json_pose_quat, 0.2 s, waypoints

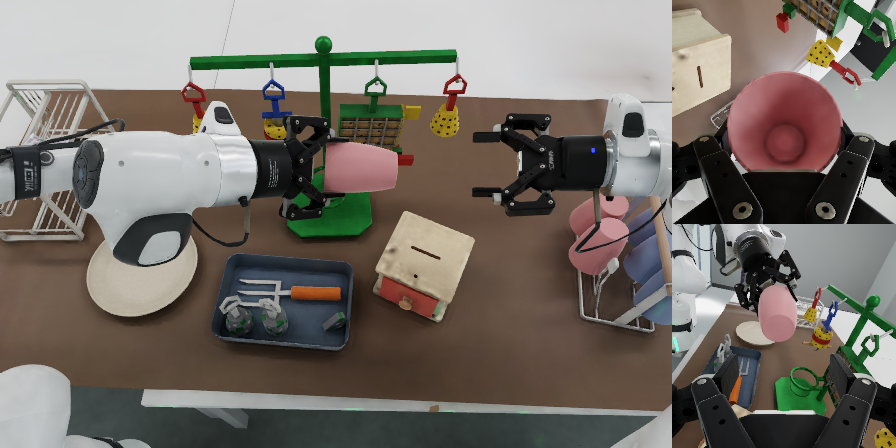R 397 -184 359, 13 97 -20, 97 -8 23, 84. L 406 5 335, 45 -74 -50, 70 -5 71, 77. Camera -14 -2 856, 52 2 -85, 3 -100 0
{"right": {"position": [0.397, -0.184, 0.359], "rotation": [0.357, -0.517, -0.577, -0.521], "gripper": 0.084}, "left": {"position": [0.406, 0.005, 0.335], "rotation": [0.501, 0.726, 0.471, -0.018], "gripper": 0.077}}

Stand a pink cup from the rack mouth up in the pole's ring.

{"right": {"position": [0.385, -0.218, 0.369], "rotation": [0.363, -0.509, -0.572, -0.531]}, "left": {"position": [0.410, 0.004, 0.335], "rotation": [0.489, 0.744, 0.455, -0.003], "gripper": 0.038}}
